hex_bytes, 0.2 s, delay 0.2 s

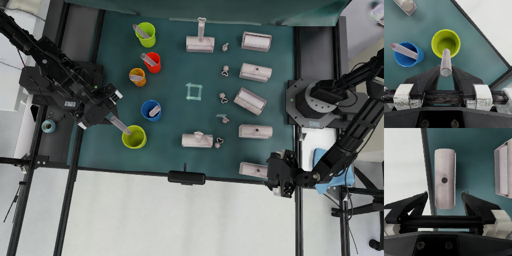R 277 840 11, -42 90 7, 17 1 98, 66. L -250 744 179, 34 88 -33, -72 2 -69, 20. Camera 901, 1 98 20, 100 -1 0

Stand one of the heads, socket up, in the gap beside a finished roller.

7FC7F880E8008008000008A273D7D88517C675CFFF
